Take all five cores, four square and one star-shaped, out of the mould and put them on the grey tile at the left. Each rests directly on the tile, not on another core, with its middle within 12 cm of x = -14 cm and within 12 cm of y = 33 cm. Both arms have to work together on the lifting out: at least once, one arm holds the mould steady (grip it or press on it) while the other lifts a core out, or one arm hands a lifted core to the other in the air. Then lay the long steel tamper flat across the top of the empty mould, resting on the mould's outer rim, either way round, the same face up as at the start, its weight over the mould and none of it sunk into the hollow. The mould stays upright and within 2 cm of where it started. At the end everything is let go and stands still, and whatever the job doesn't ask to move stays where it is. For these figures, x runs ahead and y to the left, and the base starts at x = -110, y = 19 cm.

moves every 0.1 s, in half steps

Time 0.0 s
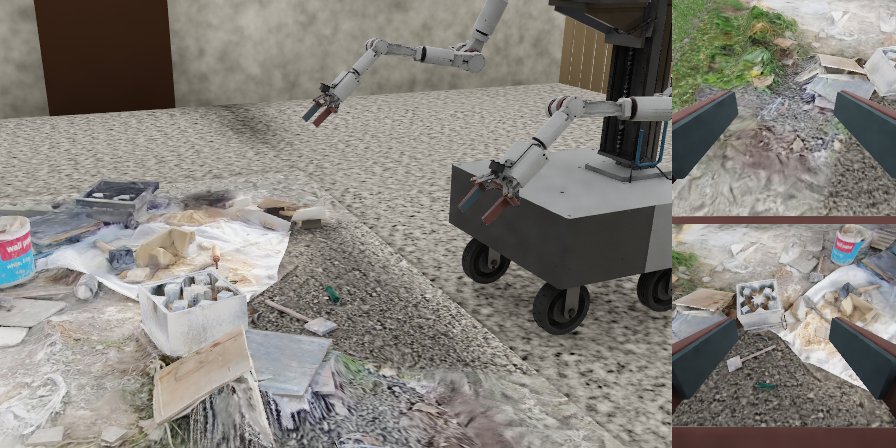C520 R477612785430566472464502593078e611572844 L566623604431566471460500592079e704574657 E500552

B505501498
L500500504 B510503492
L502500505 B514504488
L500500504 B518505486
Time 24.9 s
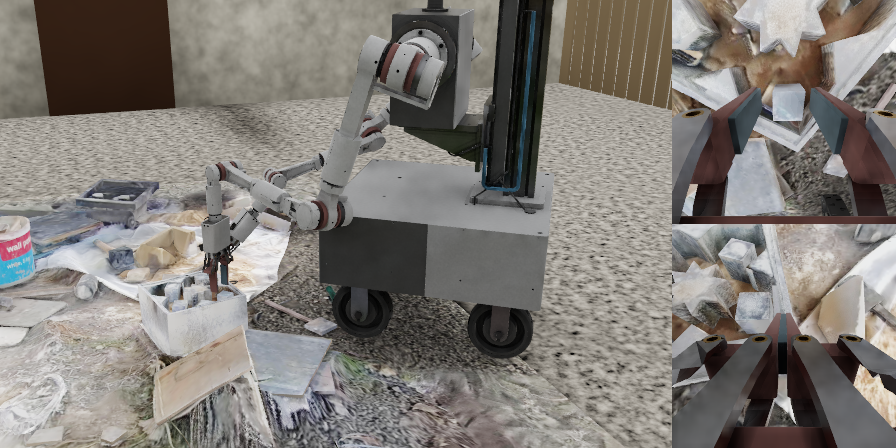C520 R404710745435572475465501594000e528627809 L418708706501600499542500591044e483636651 E500552

R503502501 L500508500
R503502501 L500510500
R501504504 L500508500
R501504504
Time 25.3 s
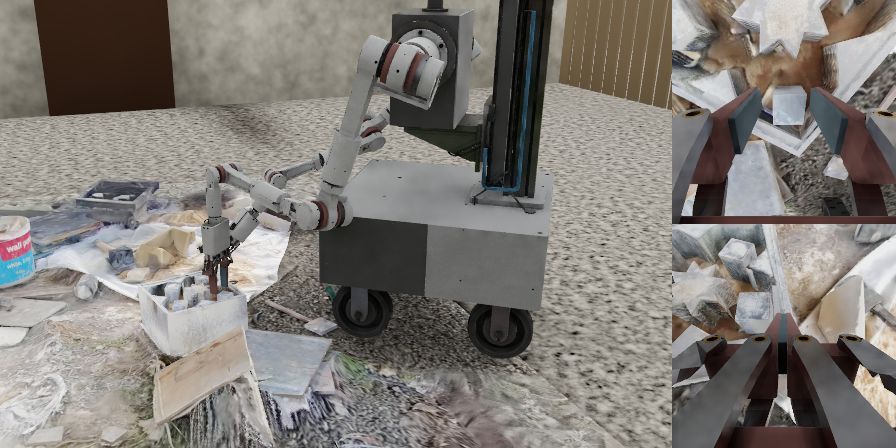C520 R404710745435572475465501594000e528627809 L418710706500600499542500591044e484636651 E500552

R503504503
R503502501
R501502502
R501504504
R503504503
R503504501
R503504501
L503502501
R503502503 L506504500
R501502504 L504502501
R501504502 L503504501
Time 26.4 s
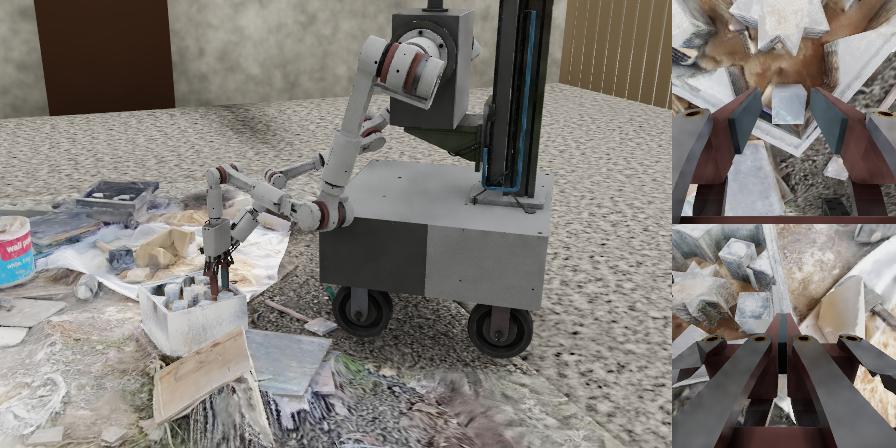C520 R404710745435572475465501594000e528627809 L418710706500600499542500591044e484636651 E500552

R503504501 L500504500
R503504503 L500506500
R503502501 L500506500
R503502501 L500506500
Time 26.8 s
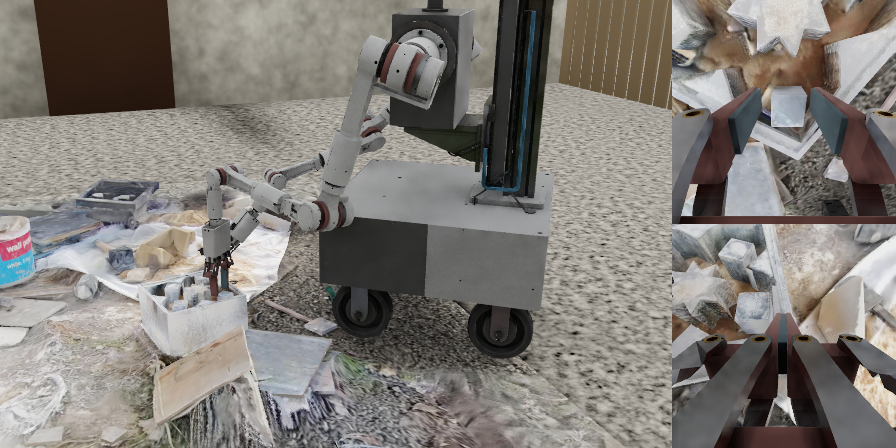C520 R404710745435572475465500594000e528627809 L418711706500600500542500591044e484636651 E500552

R503504503 L500506500
R503504503 L500506500
R503504501 L500506500
R501502502
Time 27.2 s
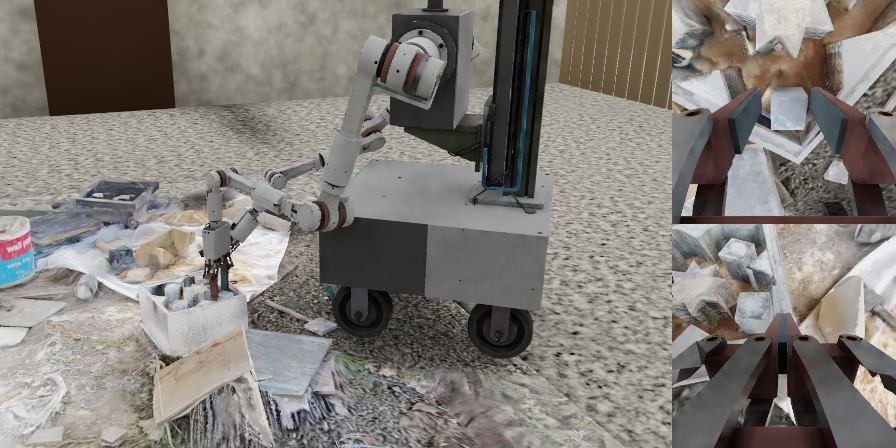C520 R404710745435572475465500594000e528627809 L418713706500600500541500591044e484636651 E500552

R501502504
R503504503
R503504501
hold
R503502501
R503504503
R501504504
R503504501
L502508499
R501502504 L500518500
R501502504 L500512500500500500460
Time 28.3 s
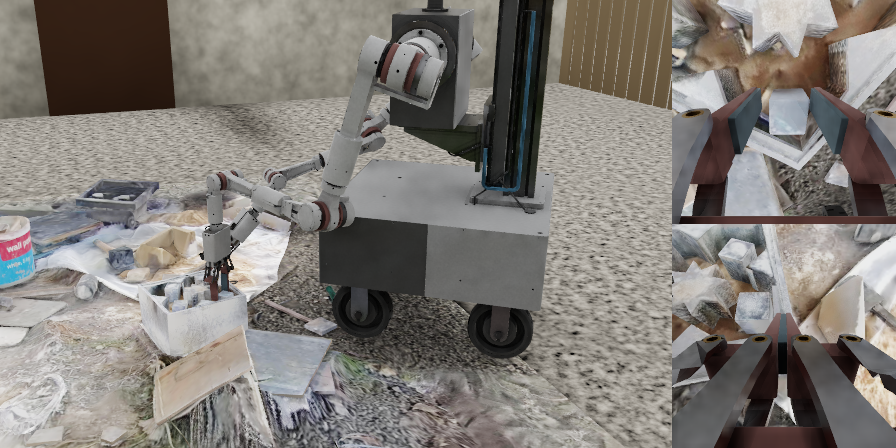C520 R404710745435572475465500594000e528627809 L418715706500600500541500591039e484636651 E500552

R503504501 L501502497500500500460
R503504501 L500500500500500500467
R503502503 L500500500500500500467
R503502501 L500500500500500500467
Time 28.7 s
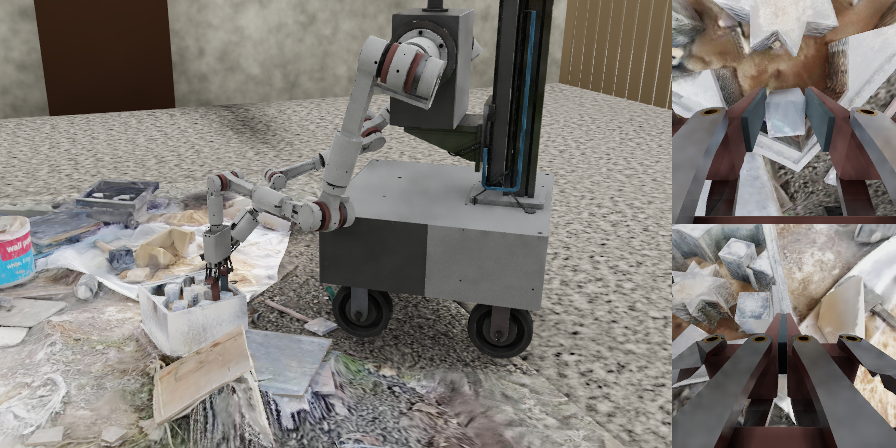C520 R404710745435572475465500594000e528627809 L418715706500600500541500591034e485636651 E500552

R501504502 L500472500
R503504501 L500444500
R503504503 L498434501
R503504503 L500434500
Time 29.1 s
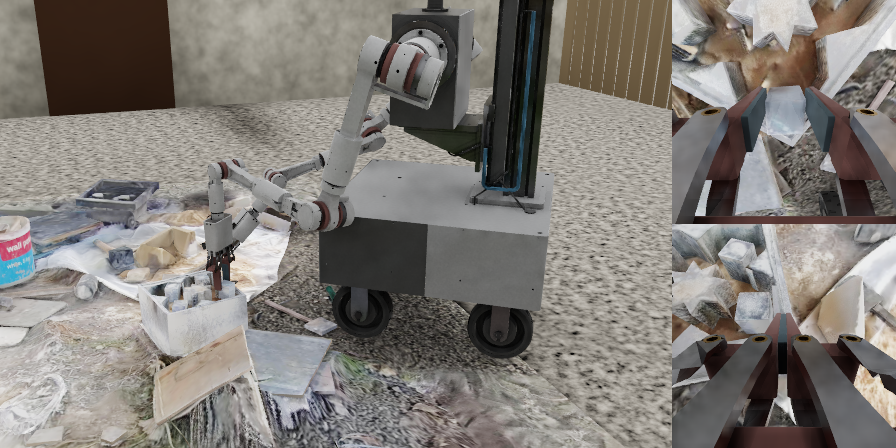C520 R404710745435572475465500594000e528627809 L420705706501600500542500591034e485636650 E500552

R501502502 L516422478500494500490
L532412458500490500490
R503504503 L546422443501488502490
R503504503 L555436431501488502490
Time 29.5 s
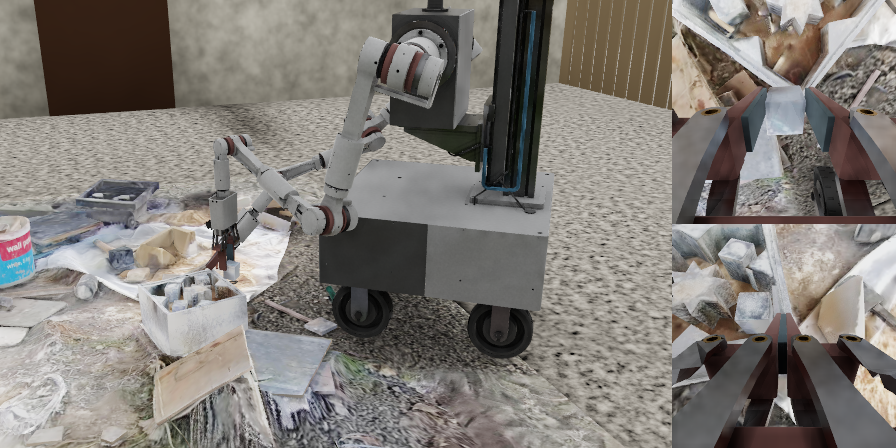C520 R404710745435572475465501594000e528627809 L427687697500600500535500594034e487638646 E500552

R503504501 L535468459502494499490
R503504501 L507492489
R501502504
R503504503
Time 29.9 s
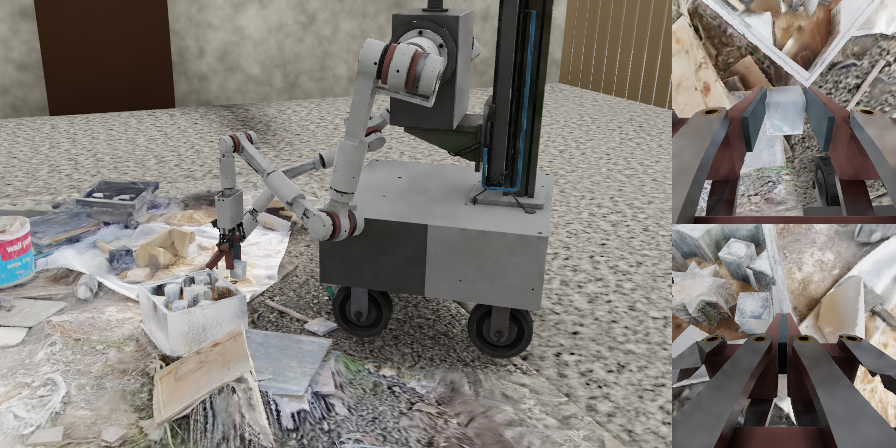C520 R404710745435572475465500594000e528627809 L430686693501600500533500594034e490640643 E500552

R503504501
R501502502
R503502503
R503504503
R501504502
R501504502 L506514487498498501490e512506486
R503504503 L526552451498496501490e540516443
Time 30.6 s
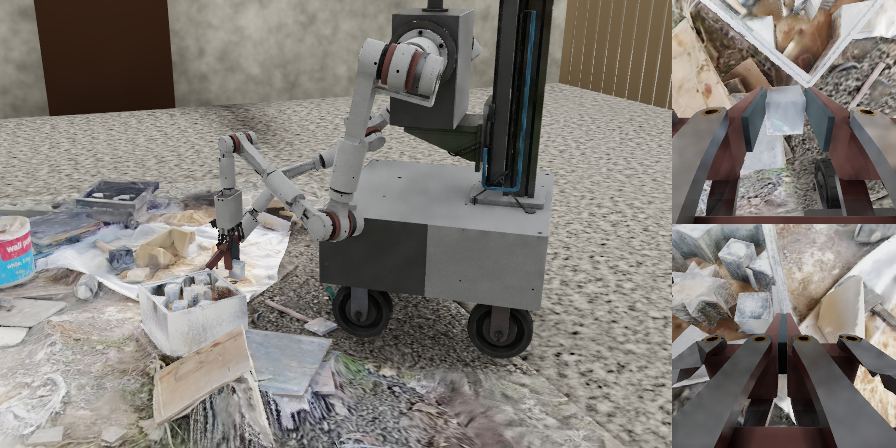C520 R404710745435572475465501594000e528627809 L430687692500600500533500594034e493640639 E500552

R503502503 L552590407499496503490e573522390
R501502504 L584614371498496501490e602516349
R503504501 L606612356e615496330
R503504501 L620594358e611472331
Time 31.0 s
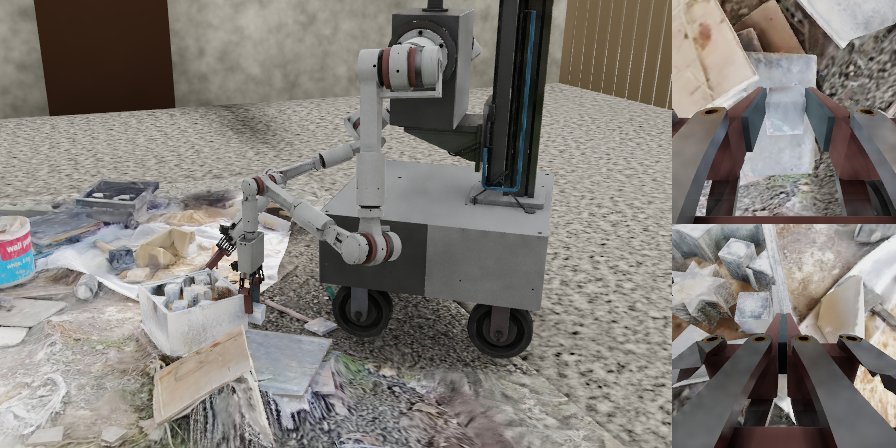C520 R404710745435572475465500594000e528627809 L447709667498600500531500595034e511641611 E500552

L618570377497504497490e596456351
R503504501 L600546406499506496490e571452384
R503502501 L565524443e544464429
R501502504 L528508476e518484471
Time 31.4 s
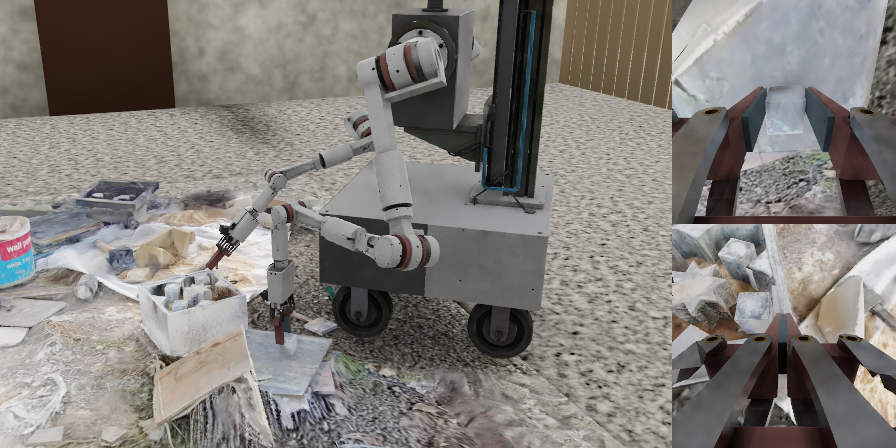C520 R404710745435572475465500594000e528627809 L465718651501600499533500594034e525634590 E500552

R501504504 L506500494
R503504501
R503504501
R503502501
hold
